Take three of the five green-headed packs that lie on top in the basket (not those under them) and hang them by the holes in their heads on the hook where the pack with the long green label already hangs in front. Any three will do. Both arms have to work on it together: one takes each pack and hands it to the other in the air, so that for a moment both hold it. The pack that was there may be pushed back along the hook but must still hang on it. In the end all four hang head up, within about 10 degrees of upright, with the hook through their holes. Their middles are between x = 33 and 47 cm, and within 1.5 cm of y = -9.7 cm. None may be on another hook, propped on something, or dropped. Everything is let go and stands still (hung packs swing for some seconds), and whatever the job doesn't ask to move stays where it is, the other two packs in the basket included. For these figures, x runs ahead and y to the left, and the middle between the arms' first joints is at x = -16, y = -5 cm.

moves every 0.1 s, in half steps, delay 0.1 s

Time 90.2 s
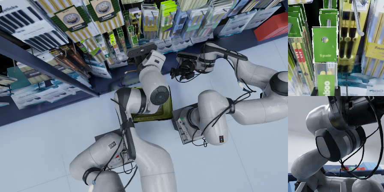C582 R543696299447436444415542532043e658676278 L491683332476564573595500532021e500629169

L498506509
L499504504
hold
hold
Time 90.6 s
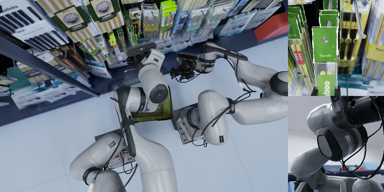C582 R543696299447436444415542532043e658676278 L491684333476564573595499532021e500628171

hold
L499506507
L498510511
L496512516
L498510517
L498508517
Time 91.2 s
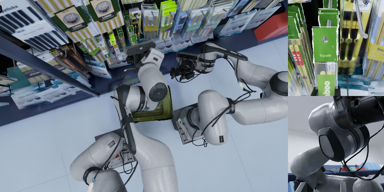C582 R543696299447436444415542532043e658676278 L490686335476564573595500532021e501627174

L497508519504500501490
L494510519510500504490
L494514519513500504490
L492514520517500505490
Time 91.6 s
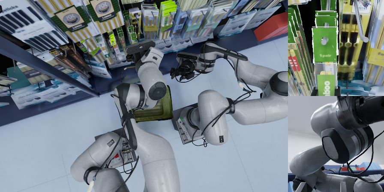C582 R543696299447436444415542532043e658676278 L489688339475558577595500531021e505629177

L492512523520498508490
L490512526526498510490
L488510527529498510490
L488506527530500509490
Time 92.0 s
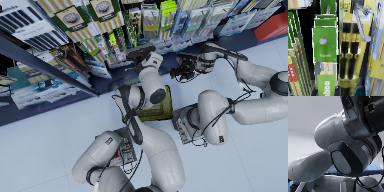C582 R543696299447436444415542532043e658676278 L487690344471541586595500532021e513636182

L490504526526500507490
L494502521520500508490
L498502511510500504490
L499500510509500502490
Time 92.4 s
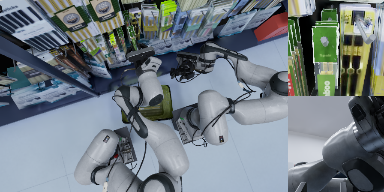C582 R543696299447436444415542532043e658676278 L486690348470529591595500532021e519645187

L498500511509500502490
L494502516513498504490
L494502519513498504490
L498500514509500502490
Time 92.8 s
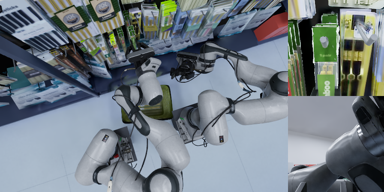C582 R543696299447436444415542532043e658676278 L485690350469521592595500532021e522650189

L499500507
hold
hold
hold
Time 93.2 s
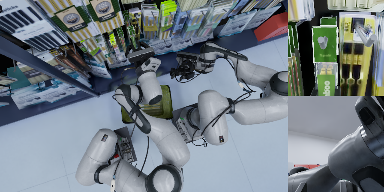C582 R543696299447436444415542532043e658676278 L485690351469521593595500532021e523652191

hold
L499502499500500500515
L499500499500500500515
L499500499500500500515
L501500499500500500507
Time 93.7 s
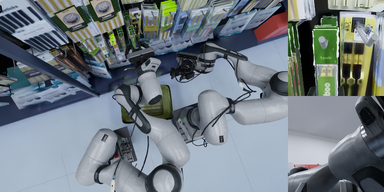C582 R543696299447436444415542532043e658676278 L485690351469521593595500532037e523652191

hold
hold
L509498473491500498500
L515498454484500494500
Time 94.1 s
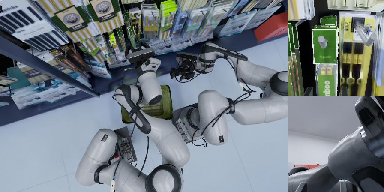C582 R543696299447436444415542532043e658676278 L486690348469524592595500532037e521649186

L520498443480500492500
L509498467489500498500
L503498481493500499500
L504498484494500497500
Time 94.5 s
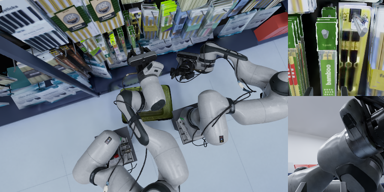C582 R543696299447436444415542532043e658676278 L488690342470532590595500532037e516645177

L508498477491500498500
L509498476491500498500
L504500484494500497500
L502496489496500499500
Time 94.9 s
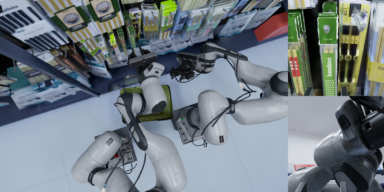C582 R543696299447436444415542532043e658676278 L490689337471537588595499532037e513643173

L504500487496500499500
L506498484494500500500
L507498487
L500498494
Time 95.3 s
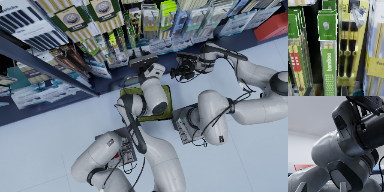C582 R543696299447436444415542532043e658676278 L491689335471540587595500531037e512643170

hold
hold
hold
hold
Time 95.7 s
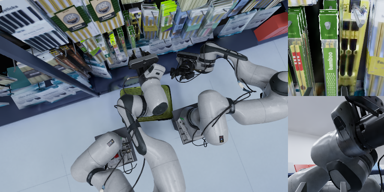C582 R543696299447436444415542532043e658676278 L490689334471540587595500532037e511643169

hold
hold
hold
hold
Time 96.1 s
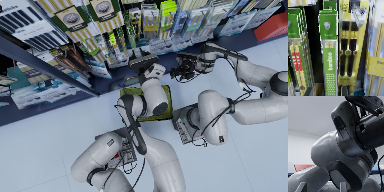C582 R543696299447436444415542532043e658676278 L491689335471540587595500532037e511643169

hold
hold
hold
hold
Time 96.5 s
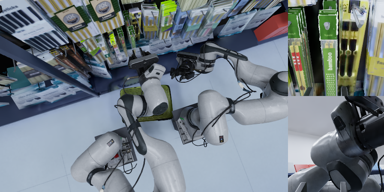C582 R543696299447436444415542532043e658676278 L491689335471540587595500532037e511643169

hold
hold
hold
hold
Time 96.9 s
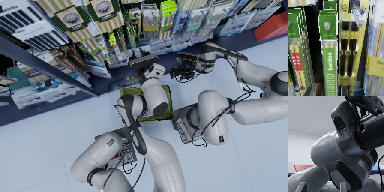C582 R543696299447436444415542532043e658676278 L491689335471540587595500532037e511643169

done
